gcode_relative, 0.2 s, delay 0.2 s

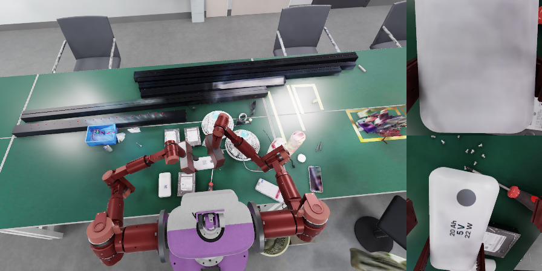R 395 -60 158, -3 7 -100, -97 -25 1, 92. L 400 42 109, 1 -35 -94, -100 -4 1, 73. Camera -98 21 1300, 50 -3 -87, -9 -100 -1

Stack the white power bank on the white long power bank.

T1 G91 G1 X-14.2 Y-29.0 Z-6.5 A0.7 B0.3 C12.5 S92.0
T2 G91 G1 X-4.3 Y26.9 Z-0.2 A-0.1 B0.0 C-13.0 S31.7
